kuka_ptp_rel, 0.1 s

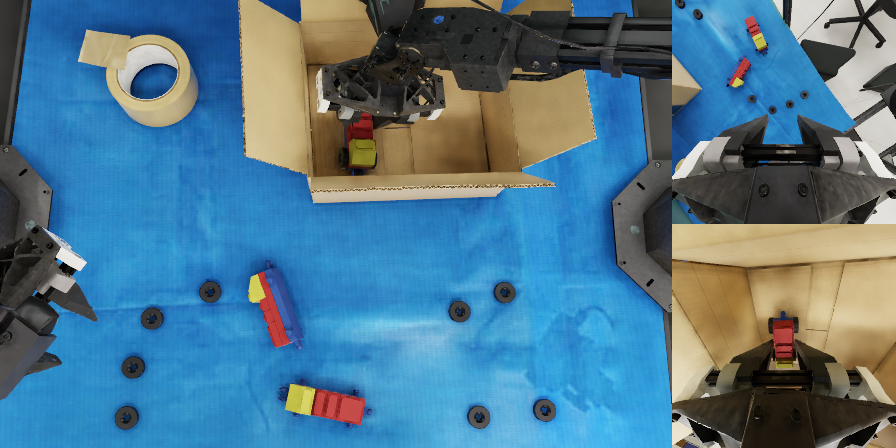R joints -20 21 10 7 48 63, 140 -33 53, -1 22 -97, 5 -97 -22, 31. L joints -35 -37 47 0 52 0, -150 261 190, -27 -38 -88, -81 58 -1, 43. Camera -162 14 789, 21 -2 -98, 2 -100 2

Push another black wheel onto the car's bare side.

R: PTP_REL {A1 0.10, A2 0.17, A3 0.14, A4 -0.17, A5 -0.24, A6 0.63}
R: GRIP(20.4)
L: GRIP(44.3)
